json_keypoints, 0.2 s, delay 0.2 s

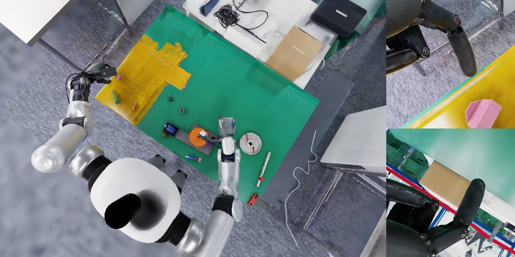R 518 -104 118, 46 3 -89, 72 58 39, 61, tips 90 121 71, 57 146 147, 33 96 74, 11 104 76, -12 113 68. L 371 594 81, 22 -31 -92, -90 -42 -8, 55, tips 54 -119 103, 2 -149 153, -10 -96 73, -31 -98 75, -50 -97 68. Camera 291 -68 1117, 11 7 -99, 59 -80 1
{"right": {"points": [462.7, -106.9, 224.6, 489.0, -126.9, 102.4, 546.9, -80.4, 133.8], "thumb": [90.3, 120.6, 70.8], "index": [57.4, 146.4, 147.4], "middle": [32.8, 95.6, 73.8], "ring": [10.8, 104.2, 76.1], "little": [-11.5, 113.4, 67.5]}, "left": {"points": [344.4, 631.1, 192.0, 337.3, 578.1, 78.3, 405.1, 609.5, 84.1], "thumb": [54.2, -119.4, 102.6], "index": [1.7, -148.7, 152.8], "middle": [-10.2, -96.0, 73.3], "ring": [-30.9, -97.5, 74.8], "little": [-50.0, -97.1, 68.3]}}

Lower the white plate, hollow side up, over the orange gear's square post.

{"right": {"points": [512.6, -228.4, 205.5, 508.4, -233.4, 78.1, 590.8, -237.4, 105.1], "thumb": [89.8, 121.0, 70.6], "index": [57.3, 145.7, 147.3]}, "left": {"points": [344.2, 631.1, 191.9, 335.9, 577.6, 78.0, 406.1, 610.1, 84.0], "thumb": [53.9, -119.8, 102.1], "index": [1.8, -148.0, 152.6]}}
